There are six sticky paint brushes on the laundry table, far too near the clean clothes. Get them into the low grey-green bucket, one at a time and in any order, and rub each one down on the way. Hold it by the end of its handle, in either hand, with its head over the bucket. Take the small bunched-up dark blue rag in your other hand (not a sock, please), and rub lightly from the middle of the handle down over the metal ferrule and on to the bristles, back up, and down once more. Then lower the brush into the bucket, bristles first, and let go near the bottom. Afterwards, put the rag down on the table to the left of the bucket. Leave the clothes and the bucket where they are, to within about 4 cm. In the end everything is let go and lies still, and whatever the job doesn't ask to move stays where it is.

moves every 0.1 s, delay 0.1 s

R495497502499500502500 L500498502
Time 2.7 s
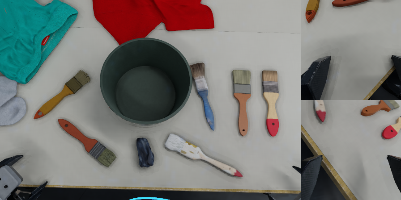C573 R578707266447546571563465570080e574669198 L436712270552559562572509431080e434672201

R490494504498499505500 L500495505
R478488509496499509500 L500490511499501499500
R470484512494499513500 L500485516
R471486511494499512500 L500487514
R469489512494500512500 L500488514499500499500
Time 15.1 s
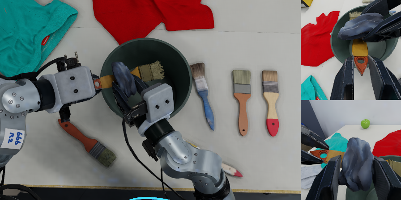C573 R488659308445503584582523553035e538685252 L478658304566564540526530408018e429652255

R500502500500497499490 L500503499500501496490
R510506504 L500503499500501496490
R517510508 L500502500500501497490
R526515513 L500501500500501497490
R531519517 L499501500500500497490
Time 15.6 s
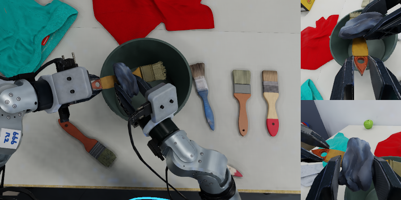C573 R490660308441501581579522557034e542685251 L478659304570560539526529408018e429654254

R532522518 L499500499501500497490
R532522519 L499501499501500497490
R530518518 L499502500500500497490
R525514516 L499503500500501497490
R518507512 L499504500499501497490
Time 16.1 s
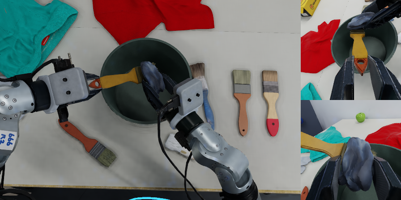C573 R503671314441505581580522556034e553687246 L478657304573556539526530408018e429655254

R513504509 L498505499499500497490
R509497506 L500508499496499499490
R509493504 L502511500494499502490
R513486502 L507519502490498506490
R515480501 L509529503485497509490
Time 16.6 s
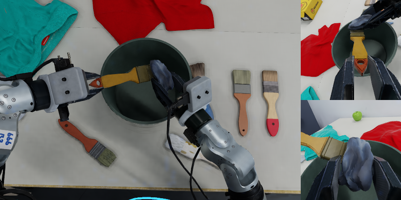C573 R507674316442506581580523556034e556686244 L479657304575554538525530408018e430656255

R517473500 L508537505481494512490
R518471500502501502490 L505541508479492515490
R513478500 L503541507480492515490
R507485501502501502490 L501539505481492514490
R504490502502501502490 L498533503484493512490
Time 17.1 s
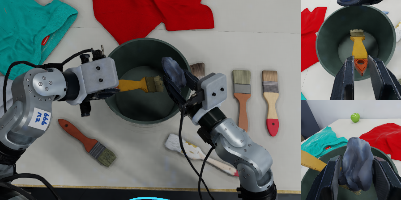C573 R512668315442507581580523555034e559684246 L486666306564572527524515404018e436651263

R503490502503501502490 L498527502487494510490
R503490502503501501490 L497524502489494509490
R503490502503501501490 L497521501491495508490
R502492502 L496518501492495507490
R502495501 L497516500493495507490
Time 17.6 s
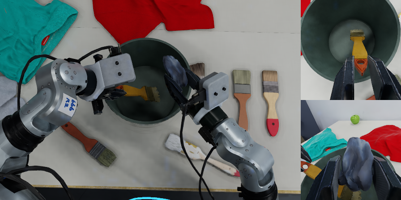C573 R513667315442506582580523555034e559684246 L488673307554582519526505404018e441649268

R501497501 L496513500494496505490
R501498500 L496513500494496505490
L497513500494496505490
L497512500495496505490
L494510500497496504490
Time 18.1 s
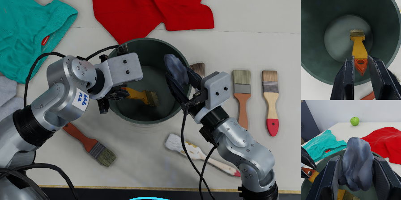C573 R513666316443504582580523555034e559684246 L490676307549586515527501404018e444648270

L493508500498497503490
L494507500498497502490
L494506500498497502490
L494506500498497502490
L495506500499498502490
L497504500
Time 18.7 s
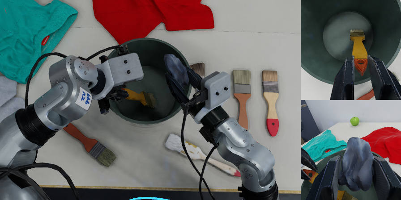C573 R513665316443504582580523555034e559684246 L489677307547587514529500404018e445648270

L498503500
hold
hold
L499501500500499500525
L499501500500499500525
L500501499499500500519
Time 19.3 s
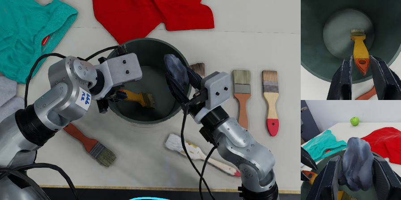C573 R513665316443504582580523555034e559684246 L488678307546588514531499405030e444648270

L502499500
L502498500
L501498500
hold
L500497499502501502500
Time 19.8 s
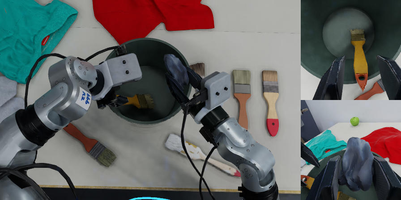C573 R513665316443504582580523555034e559684246 L488679307546588514531499405041e444648270

L499496498503502504500
L495494494505506509500
L492492492508508514500
L489493490509510517500
L487495488508510518500
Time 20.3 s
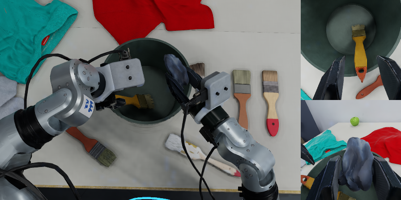C573 R513665316443504582580523555034e559684246 L487675305537591518523510403041e444644269

L484498488507511519500
L483499488507511519500
L480502488506512519500
L477504488505513519500
L473508488503514519500e488485485
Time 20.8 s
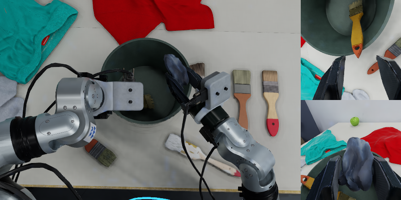C573 R513665316443504582580523555034e559684246 L480673301516595525500526403041e440636266

L470511487501515519500e486487483
L468519486497515516500
L467525487494515514500
L474520492495512510500
L476522493493512506500
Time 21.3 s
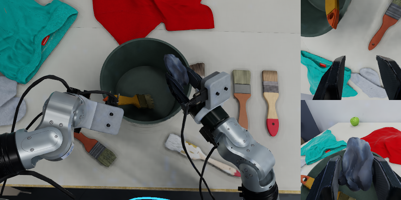C573 R513665316443504582580523555034e559684246 L466677296498597525474524406041e433633258

L473526494491513503500
L478520497493509501500
L483520499492510498500
L483523499489510495500
L481528499486510491500
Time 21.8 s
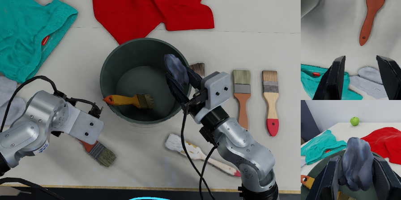C573 R513665316443504582580523555034e559684246 L457686295498599514458512410041e429635253

L486525499486509489500
L492517500490506491500
L495514501490505490500
L496514500490505489500
L496514500490504489500
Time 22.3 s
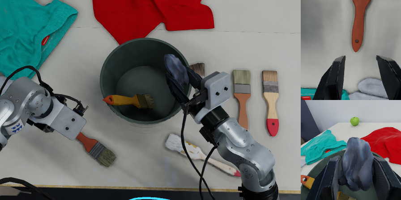C573 R513665316443504582580523555034e559684246 L452695296511599497447503415041e429639255

L497511500491503490500
L499509501492502490500
L499508501493502490500
L499506501494501492500
L500505501495501491500
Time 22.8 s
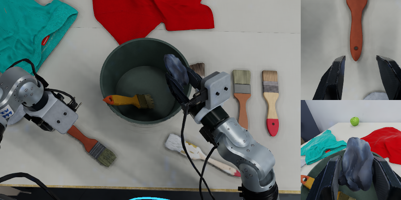C573 R513665316443504582580523555034e559684246 L452700296522596482442499419041e433645260

L501505502494501490500
L500503501496500493500
L499500501499498496500
L497499499
hold
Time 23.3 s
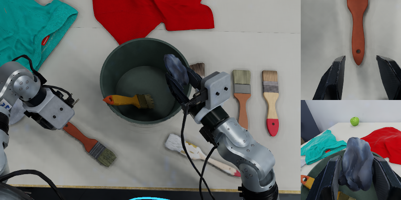C573 R513665316443504582580523555034e559684246 L452702297529593477439499420041e436649264

hold
hold
hold
hold
hold
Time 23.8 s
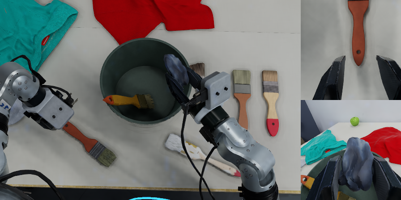C573 R513665316443504582580523555034e559684246 L452702297531592477440500420041e436650264

hold
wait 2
L499508501
L499516501
L499521502
L498522503500500500500
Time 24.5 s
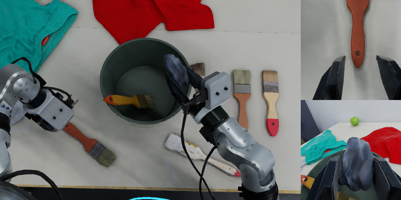C573 R513665316443504582580523555034e559684246 L452706297531592476441499419041e437652264

L498518502
L497514502
L498508501
L500506501
L499503500501500500460
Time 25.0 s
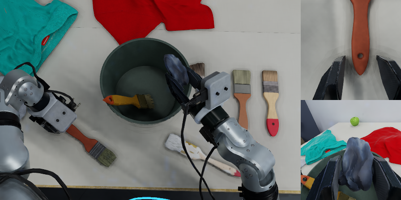C573 R513665316443504582580523555034e559684246 L452712297532592476441499419041e442658267

L500502500500500500460
L500501499500501501474
L500501500500501501480
L501501499500501501480
L500501500500501501480
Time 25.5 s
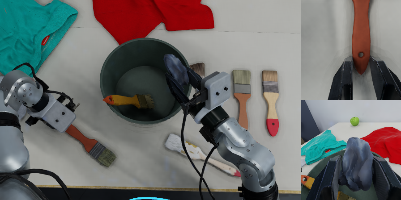C573 R513665316443504582580523555034e559684246 L452713297532592477441500419021e442658266

R499500500 L501500499
L501498499
R497499500 L501493497500499500490
R496498499 L502487497501498499490
R492497498500499501490 L504477496503496499490
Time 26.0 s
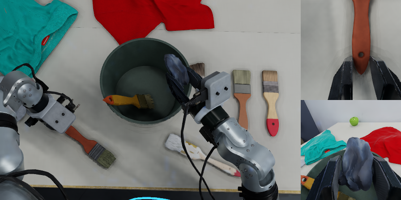C573 R514666316443505582581523554034e559684247 L451712297532592477442499418021e439655265

R489495496 L508471495504495498490e478465482
R486493495 L511465494505494498490e480463479
R485491494500498501490 L515464492504492497490
R486492494 L513471492503493497490
R485492494 L515468498504492497490
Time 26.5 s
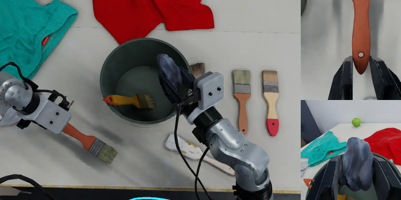C573 R509663315443504582580524555034e556684249 L452697295534593487451506413021e430642257

R484491493500498500490 L516464502505490498490
R482490492 L517459503506488498490
R481490492500497501490 L518460505506487499490
R480489491500497501490 L519461508506485499490
R483491492 L516469508505487499490
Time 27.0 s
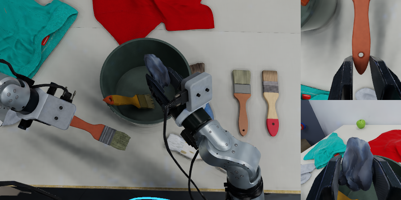C573 R503659312442503581579525556034e551683252 L457681296536593501466514407021e427634250

R483492492 L517471511505485500490
R482492491500497500490 L519469514506483501490
R481492491499497500490 L522469519507480502490
R482494491499497500490 L521473519507479503490
R484498492499497500490 L521478519506478504490
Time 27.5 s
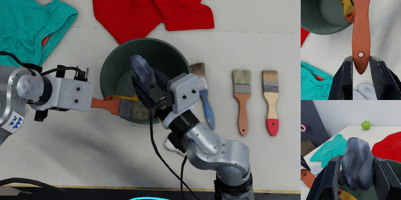C573 R496655310440503580578525557034e546682255 L466668301532593517490521403021e430629252

R486501493499497500490 L519480519506478505490
R490501495 L512487513505485503490
R492501496 L507490510504488502490e511499512
R494501497500498500490 L506490510505489502490e511500512
R488502498 L506490509505493502490
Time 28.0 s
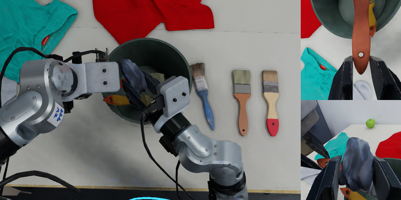C573 R492655308438504578576526559034e543682256 L473664305521594527511525404021e437626259

R484503500 L501491507504496500490
R483504501 L499492506504499499490
R488503501 L501493504504500500490
R491503501 L501494504504500500490
R492504501 L501495504503500500490
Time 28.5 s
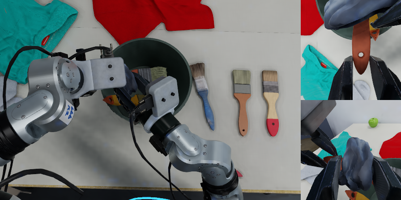C573 R488657308437504578576526560034e541682256 L474663307519594529516526405021e439626261

R492506500 L501495503503501500490
R493505500 L501497502
R494505500 L500498501
R493505500
R494504500
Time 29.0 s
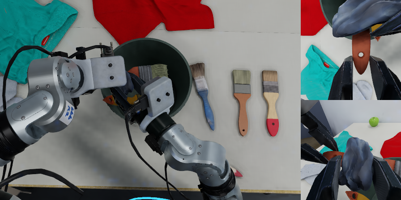C573 R486659309437503578576526560034e541683255 L474661307519593531515529405021e439626261

R496503499
R497503499
R497503499
R497503499
R497503499
R497503499
